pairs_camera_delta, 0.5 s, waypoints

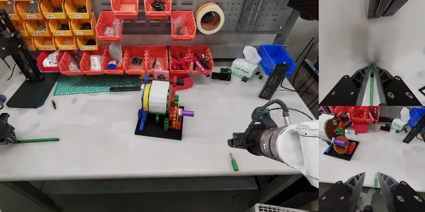R 247 98 571, -5 7 100, 99 -11 6, 30. L -578 140 758, -2 53 85, -8 -84 53, 8. Camera 672, 0 -67 -74

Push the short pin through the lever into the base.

R: position x=+33 y=+103 z=+64 rotation rx=-7.8 ry=-3.4 rz=-3.1 grip=-1 | L: position x=+1 y=-24 z=-29 rotation rx=+0.3 ry=+0.0 rz=+0.0 grip=-8
